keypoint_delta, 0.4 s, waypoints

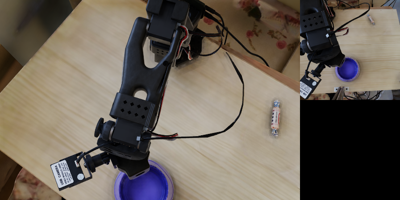R -33 527 60, -2 100 -7, 43 -6 -90, 33. Camera 593, 0 96 28, 100 0 0

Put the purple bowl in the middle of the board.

R503503484509500506500503512
